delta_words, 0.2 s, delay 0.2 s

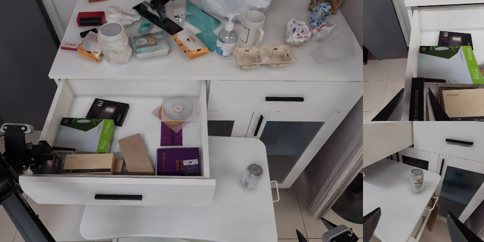R 384 866 239, -36 26 89, 93 0 38, 88. L -439 737 442, 0 54 84, 100 3 -1, 31. Camera 1076, 0 81 59, 100 0 0

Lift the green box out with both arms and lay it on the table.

R right 0 L right 58 down 2 away 32 tipnear 9 ccw 9 tipright 1 close 31
